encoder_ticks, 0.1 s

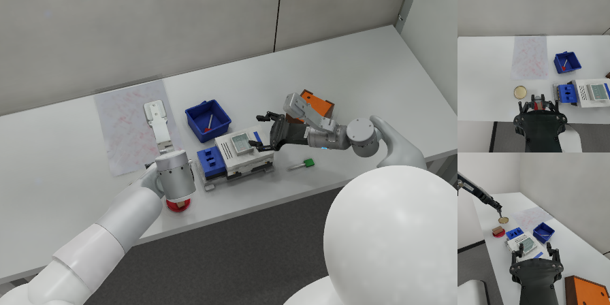R joints 26 29 -28 -94 18 27 34, 549 -27 157, 57 74 -36, 82 -55 17, 64. L joints -89 54 97 -109 -130 19 62, 527 218 160, 64 5 -77, 7 -100 0, 18. Camera -76 235 1119, 51 -15 -84, -28 -96 0
2347,2382,1731,977,2258,2356,2432,64,1037,2662,3149,807,569,2270,2759,18

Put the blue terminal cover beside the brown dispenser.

2458,2362,1659,1048,2234,2394,2519,58,1034,2663,3148,806,571,2273,2757,0
